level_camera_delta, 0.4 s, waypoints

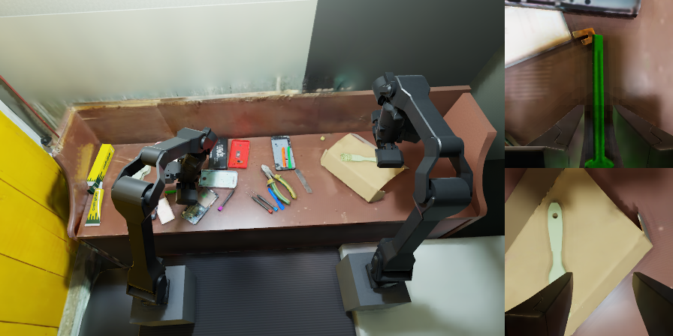R 365 696 475, 17 98 -5, -13 -2 -99, 41. L -246 835 438, -42 91 -8, -12 3 99, 19. Camera 854, -2 85 52, 100 2 0

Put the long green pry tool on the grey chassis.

R500500500500500500499 L500508500500500500499
